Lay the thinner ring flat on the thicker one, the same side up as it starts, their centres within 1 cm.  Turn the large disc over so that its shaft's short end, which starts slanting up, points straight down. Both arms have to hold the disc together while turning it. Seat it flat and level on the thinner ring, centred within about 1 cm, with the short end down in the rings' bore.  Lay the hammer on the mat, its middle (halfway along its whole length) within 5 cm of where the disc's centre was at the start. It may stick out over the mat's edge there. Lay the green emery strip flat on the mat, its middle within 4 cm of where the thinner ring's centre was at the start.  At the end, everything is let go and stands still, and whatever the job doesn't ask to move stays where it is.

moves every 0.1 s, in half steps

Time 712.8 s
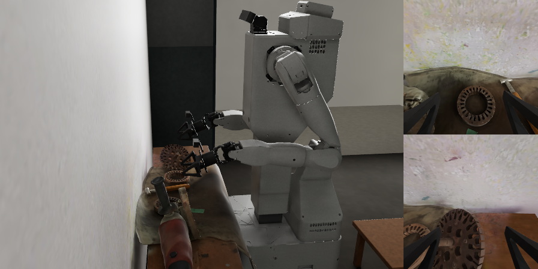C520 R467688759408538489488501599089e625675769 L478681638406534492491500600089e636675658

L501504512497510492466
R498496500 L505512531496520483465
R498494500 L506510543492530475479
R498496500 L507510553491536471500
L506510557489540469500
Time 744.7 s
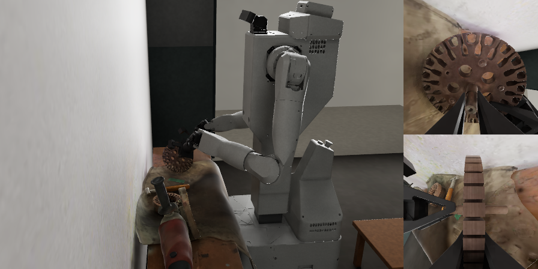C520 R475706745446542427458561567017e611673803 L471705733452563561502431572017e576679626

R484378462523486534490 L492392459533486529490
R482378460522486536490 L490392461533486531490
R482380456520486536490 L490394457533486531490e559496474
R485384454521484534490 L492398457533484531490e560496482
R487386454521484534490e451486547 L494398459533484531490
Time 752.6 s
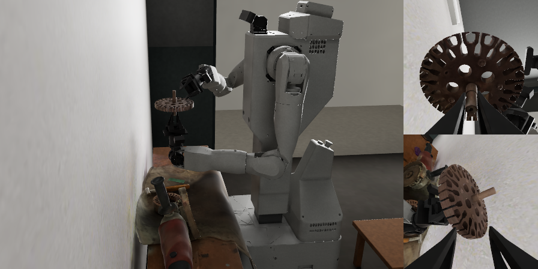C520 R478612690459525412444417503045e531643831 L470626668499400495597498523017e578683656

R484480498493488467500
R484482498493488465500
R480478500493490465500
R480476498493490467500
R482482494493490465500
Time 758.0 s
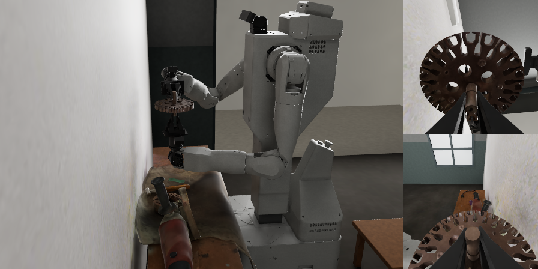C520 R471610664515525404401502485016e511650797 L470626668500400495597499523017e577683657

R500490500 L500506500
R500490500 L500504500
R500490500 L500504500
R500492500 L500504500
R500492500 L500504500
R500492500 L500504500
R500494500
R500494500
R500494500
R500494500
R500496500
R500496500
R500496500
R500496498
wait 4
L500506500500500500531
L500510500500500500531
L500528500500500498525
R506496501e493486513 L494546499501500494506
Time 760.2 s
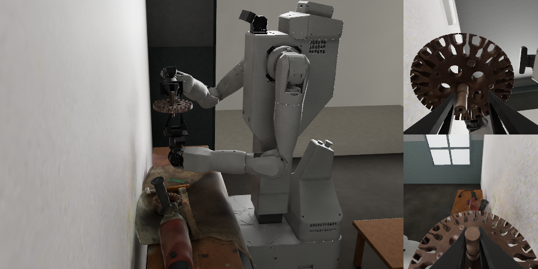C520 R469611664513525404401502487016e511650798 L472628669503400496597502524045e579683656

R508496501e490482517 L501556488498504484500
R506494503 L512556477496506476500
R502494502 L532546461494510461500
R502498500 L543534450493512453500
L552524447491514453500e640490430
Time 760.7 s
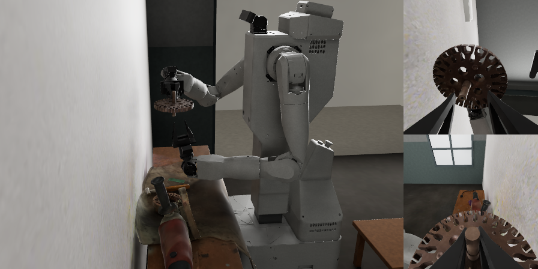C520 R471610664515525404401502485016e510648799 L475636663482402498597482519045e592684649

Re490480517 L538520462493510465500e601488452
Re488478519 L536520461493508465500e600482448
L525514476495508473500
R493522493500504500490 L531512473495510471500
R497524490 L519516474497506474500
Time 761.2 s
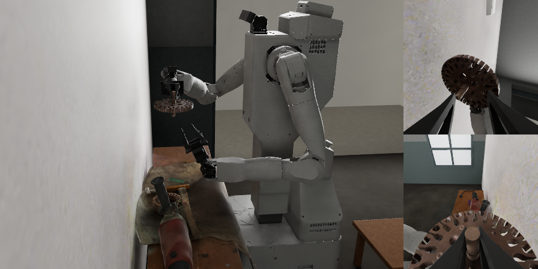C520 R470611664514524404401501486016e509647802 L484638654456410506589457513045e615680636

R497544486500506498490 L531514469495508471500
R499538488 L521518476494508475500
R498562480498508498490 L531514471493508471500
R498548482498506498490 L523516476495506473500
R498568476498508498490 L531514471495510471500
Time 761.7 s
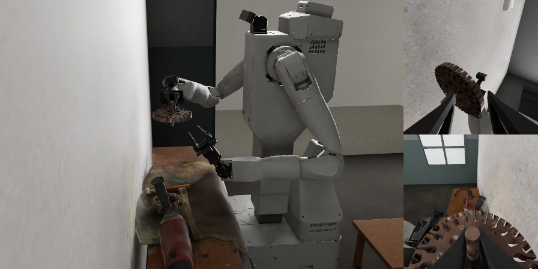C520 R468622662508524403400501493016e514651801 L490639647439422512579440510045e631672624

R502550482e514512499 L522518478497508474500e558464468
R503566474498508500490 L529518473495508471500e566452462
R502544480498506500490 L522518480497506474500
R501564474496510500490 L535516471493510465500
R499590468496512500490 L545522456493514453500
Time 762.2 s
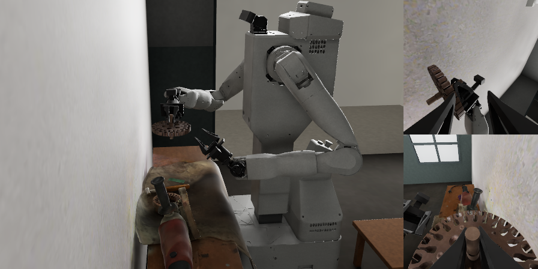C520 R466636658500524403400500501016e519657800 L497641639424437518565424508045e644661615

R500612460496516500490 L558522446489516447500e599376414
R504626458500514496490 L562530448490518441500e600364422
R508622459498514498490 L566530446490520437500e601358436
R506606456494514501490e555548457 L559526454490518445500e588382463
R507594452492514501490e553548451 L552524463491516451500e578408488
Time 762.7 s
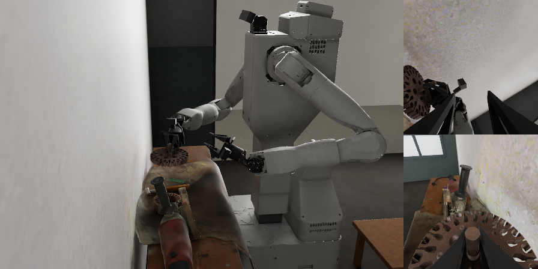C520 R464666652486526404401501514016e530666794 L504643630413459526544411508045e658644605

R509592449492514501490 L540522478494510463500e559448516
R511590449494512501490 L525518490498506480500e539486536
R513584449494508503490 L510514497501500492500
R515578451494506503490 L500512500
R515558455494504503490 L498510500e505530549
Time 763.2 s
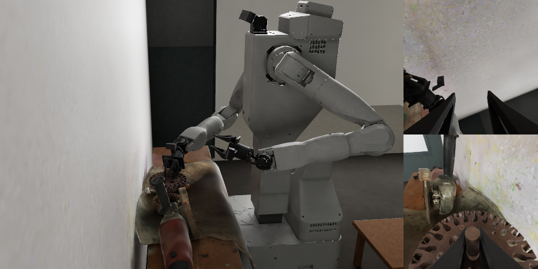C520 R461695645473525407404502528016e539674783 L509645627409473532531405509045e666639610

R517540455494500503490e518516458 L498510500e504538563
R518522462493498505490e514510465 L498508496e504538565
R518520466495496506490 L498506496
R521514474495496506490 L498504500
R520508478495496506490 Le498534558
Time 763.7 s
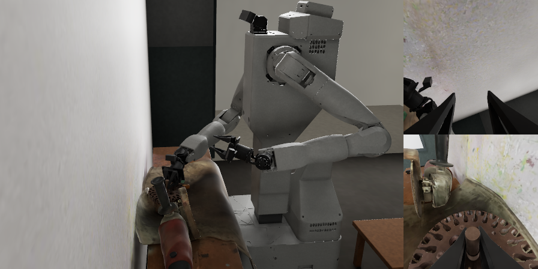C520 R460705642472525407405502530016e542676778 L509645627409473531530405508045e666643617

R523496476493496505490 Le497542574
R523486472493494505490 L500500496
R525478470493494505490
R525478472495494506490 L502504502e498514524
R525476472495494506490 L502504502e497514528
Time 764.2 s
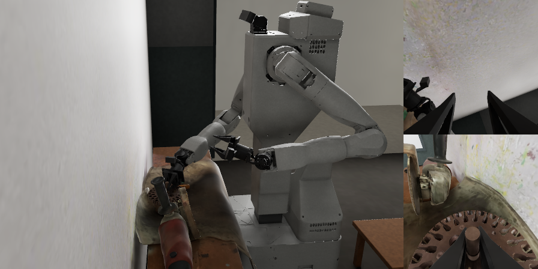C520 R460708643471525407405503530016e542676777 L509645628409474532530405509045e666648625

R525478474495494506490
R523478474495494506490
R523476474495494506490
R520478480495496506490
R512482485496498504490
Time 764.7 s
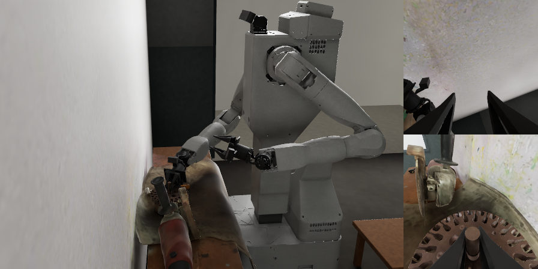C520 R463706640473523406404501528016e542676777 L509645628409474531530405509045e666649627

R503488492
hold
hold
R498502504
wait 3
R492504495
R487504487
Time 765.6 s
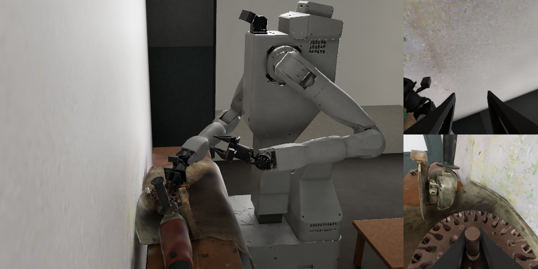C520 R463705639473522406404501528016e542676776 L509645628409474531530405509045e666649628

R485508484
R490506483
R497508486
R503512490
R505510492
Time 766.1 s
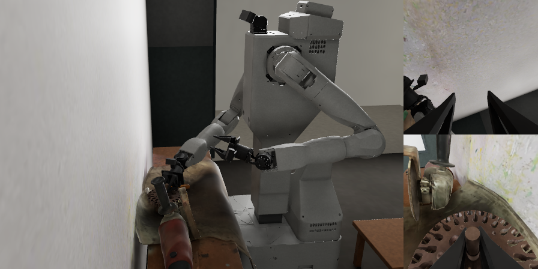C520 R460707638472522406404501529016e540676773 L509645628409474531530405509045e666649628

R504514496
R502514496
R504514496
R504518496
R504522498
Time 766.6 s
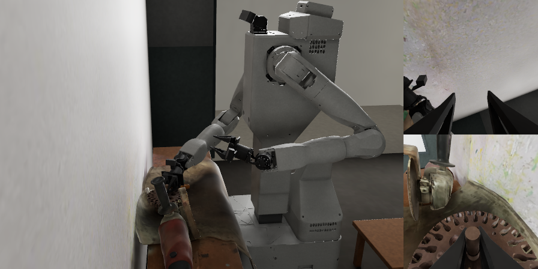C520 R460708637472520406404500528016e540676773 L509645628409474531530405509045e666649628

R506522499
R506522499
R506522501
R506522501
R506522501
R506522501
R506520501
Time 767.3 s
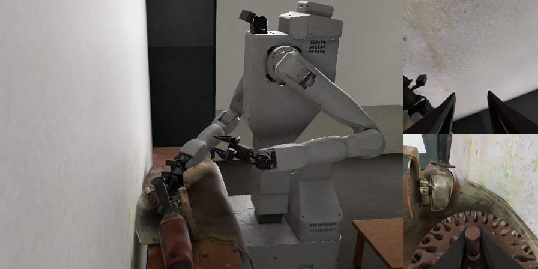C520 R460708637472519406404500528016e540676772 L509645628409474531530405509045e666649628

R506518503
R506518503
R506516503
R504514502
R504514502
R504514502
R504512502
R504512502
R502512504
R504510502
R502510502
R502508502
R502508502
R502508502
R502508502
R502506502
R502506502
R502506502
R502506502
R502504502
R502504502
R502504500
R502504502
R500504502
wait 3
R500502502500500500532
R500502500500500500532
R500502502500500500526
R497506506502500500507
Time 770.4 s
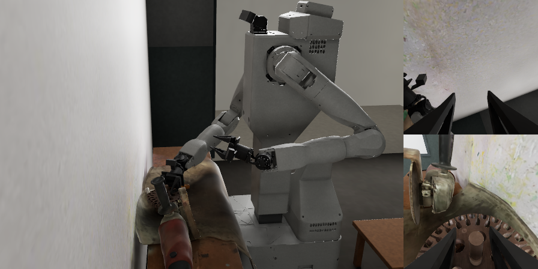C520 R460707635473519406404500528045e540676771 L509645628409474531530405509045e666649628

R497508508
R495504506
R498504504
R506498525
R511492547500502500500
R513492570505512494500
R514502580511520489500
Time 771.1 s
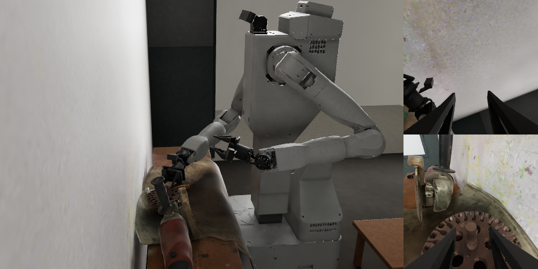C520 R461703642470519406405500530046e542676778 L509645628409474531530405509045e666649628

R518504576516530485500
R517498566518538484500
R516496560518542480500
R521494550516540480500
R519496550518542480500e581524476
